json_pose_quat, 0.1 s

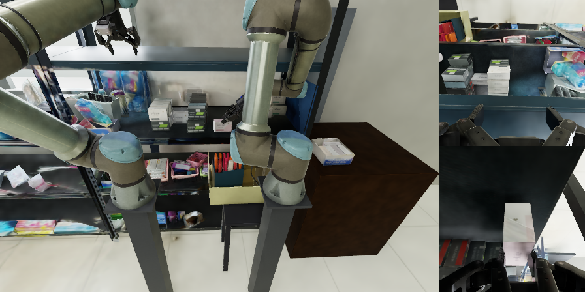R 470 -79 193, -2 75 -66, -100 -3 0, 33. L 366 334 541, 47 -1 -88, 0 100 -1, 88. Camera -565 3 697, 84 -5 -54, -5 -100 2
{"right": {"position": [0.470, -0.079, 0.193], "rotation": [0.286, -0.653, 0.637, 0.293], "gripper": 0.033}, "left": {"position": [0.366, 0.334, 0.541], "rotation": [0.244, -0.004, 0.970, -0.006], "gripper": 0.088}}

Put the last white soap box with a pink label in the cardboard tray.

{"right": {"position": [0.462, -0.093, 0.201], "rotation": [0.300, -0.644, 0.646, 0.279], "gripper": 0.000}}
